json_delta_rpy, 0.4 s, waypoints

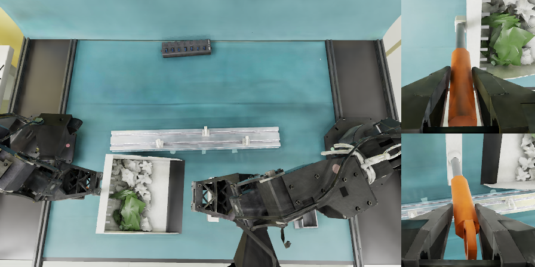R -147 -56 290, 2 20 -98, 1 98 20, 19. L -123 265 201, 0 2 -100, -2 -100 -2, 18. Camera -167 -14 786, 27 1 -96, 1 -100 -1

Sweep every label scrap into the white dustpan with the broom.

{"right": {"position": {"x": -0.5, "y": -70.3, "z": 6.2}, "rotation": {"roll": -1.6, "pitch": 0.2, "yaw": 1.2}, "grip": 0.00}, "left": {"grip": 0.00}}
